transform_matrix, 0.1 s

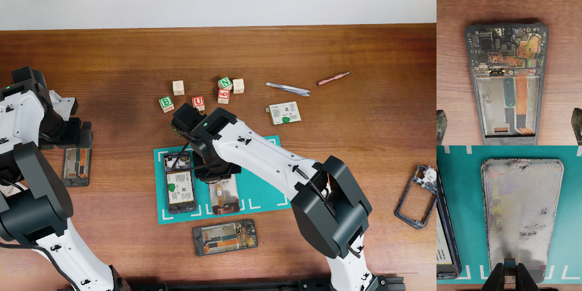R 277 27 71, -4 -3 -100, 9 -100 3, 11. L 368 394 57, -1 0 -100, 1 -100 0, 91. Camera 37 46 907, 35 -3 -94, -3 -100 1
right matrix: 0.995 0.094 -0.041 0.277 0.093 -0.995 -0.034 0.027 -0.044 0.030 -0.999 0.071; gripper: 0.011
left matrix: 1.000 0.015 -0.005 0.368 0.015 -1.000 -0.005 0.394 -0.005 0.005 -1.000 0.057; gripper: 0.091

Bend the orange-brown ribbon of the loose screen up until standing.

right matrix: 0.996 0.091 -0.015 0.269 0.091 -0.996 -0.008 0.027 -0.015 0.007 -1.000 0.092; gripper: 0.006
left matrix: 1.000 0.015 -0.005 0.368 0.015 -1.000 -0.004 0.394 -0.005 0.004 -1.000 0.057
